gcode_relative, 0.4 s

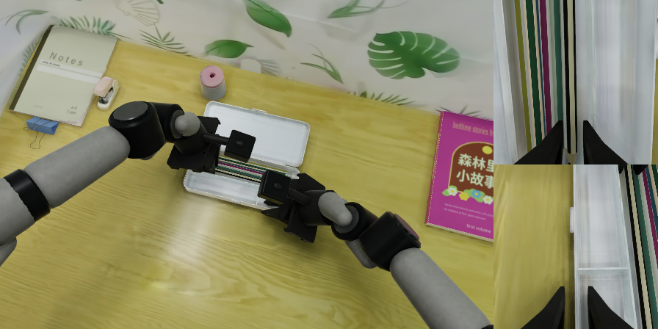R 425 -32 24, 5 71 -71, 100 -6 0, 16. L 482 89 22, -11 -30 -95, -99 9 8, 14. Camera 209 -34 804, 35 7 -94, 20 -98 0

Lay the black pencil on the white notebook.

T1 G91 G1 X0.5 Y-0.3 Z-0.1 A0.0 B0.0 C0.0 S17.2
T2 G91 G1 X0.7 Y-0.1 Z-0.2 A0.1 B0.1 C0.0 S14.2
